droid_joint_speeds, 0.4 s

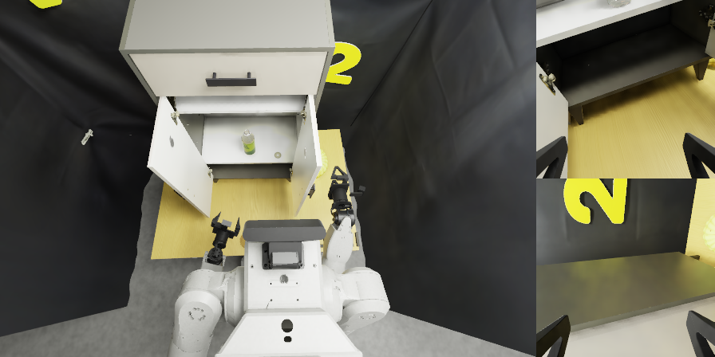R joints 24 9 -9 141 -89 -13 -46, 445 -257 542, 94 -3 -34, -34 -3 -94, 89. L joints -50 17 0 -125 -2 5 4, 318 225 332, 90 -22 -37, -30 -93 -19, 89. Camera 60 31 1607, 33 0 -94, -2 -100 -1

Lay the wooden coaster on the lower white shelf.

[0.00, 0.00, 0.00, 0.00, 0.00, 0.00, 0.00, 0.00, -0.05, 0.02, -0.06, 0.28, 0.01, -0.33, 0.04, 0.01]
